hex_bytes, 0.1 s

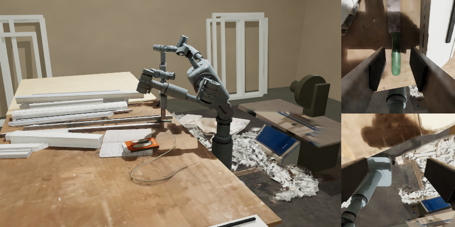R -62 656 2518, 0 100 0, 4 0 100, 87. L -55 783 2088, -1 100 1, -10 -1 99, 38. Base. Head 24 58. Camera 830, 0 34 94, 100 0 0

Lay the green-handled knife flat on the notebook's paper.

80080080080080080001A8097F083D80F7EF7F8917800800800800800
